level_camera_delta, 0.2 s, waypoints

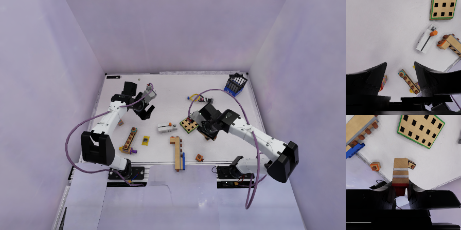R 185 809 359, -20 94 27, 52 -13 85, 31. L -179 805 502, 45 81 37, 61 2 -79, 81. Camera 953, -2 86 51, 100 2 0

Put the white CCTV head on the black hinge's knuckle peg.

R502485510508522517469 L541514471497530496501
